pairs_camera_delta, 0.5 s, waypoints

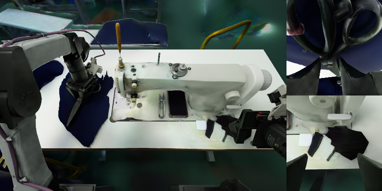R 319 91 436, 3 -37 93, 100 -1 -3, 87. L -270 11 613, -5 64 77, 92 34 -21, 31. Camera 558, -1 -52 -86

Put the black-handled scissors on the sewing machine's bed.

R: position x=-1 y=+0 z=+0 rotation rx=+0.2 ry=-0.4 rz=+0.1 grip=+1 | L: position x=+0 y=-4 z=-9 rotation rx=+1.5 ry=+1.3 rz=+2.0 grip=-31
